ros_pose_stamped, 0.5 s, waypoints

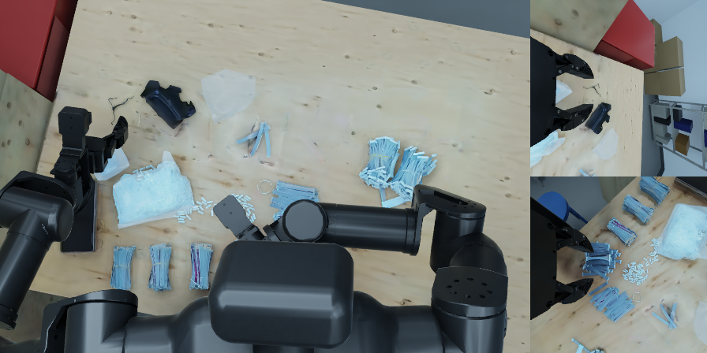R 131 21 95, -2 0 -100, 59 -81 -1, 64. L 442 350 112, 69 -12 -71, -17 -99 1, 63. Camera 87 19 1496, 16 -1 -99, -4 -100 0
right_pose: {position: {x: 0.1310, y: 0.0208, z: 0.0948}, orientation: {x: -0.951, y: -0.310, z: 0.009, w: 0.004}}
right_gripper: {position: 0.0644}
left_pose: {position: {x: 0.4420, y: 0.3505, z: 0.1125}, orientation: {x: 0.922, y: -0.077, z: 0.378, w: 0.036}}
left_gripper: {position: 0.0627}

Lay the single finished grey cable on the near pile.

right_pose: {position: {x: 0.1814, y: -0.0085, z: 0.1357}, orientation: {x: -0.951, y: -0.310, z: -0.002, w: 0.003}}
right_gripper: {position: 0.0701}
left_pose: {position: {x: 0.4422, y: 0.3507, z: 0.1126}, orientation: {x: 0.922, y: -0.078, z: 0.378, w: 0.036}}
left_gripper: {position: 0.0635}
